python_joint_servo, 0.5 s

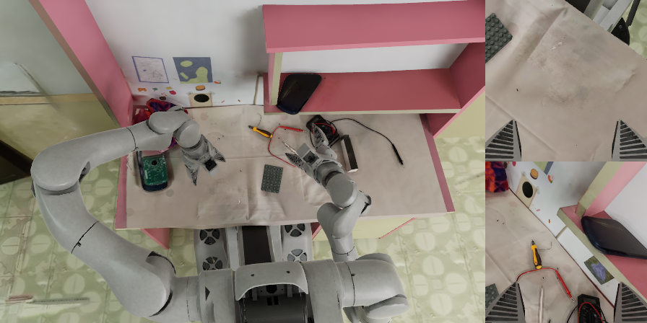R joints -102 -11 -13 -158 -79 -59 78, 473 -180 208, 80 17 -57, 51 -70 50, 119. L joints -32 49 134 -115 -11 1 -57, 437 142 109, 0 -10 -99, -57 82 -9, 119. Camera -42 41 1258, 40 -2 -92, -9 -100 -2
right.servo_j([-1.772, -0.187, -0.223, -2.752, -1.373, -1.028, 1.357])
right.gripper.move(0.119)
left.servo_j([-0.557, 0.850, 2.341, -2.011, -0.190, 0.017, -0.993])
left.gripper.move(0.119)

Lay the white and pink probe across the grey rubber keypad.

right.servo_j([-1.754, -0.320, -0.277, -2.713, -1.352, -1.023, 1.354])
right.gripper.move(0.114)
left.servo_j([-0.567, 0.879, 2.357, -2.006, -0.173, -0.013, -0.996])
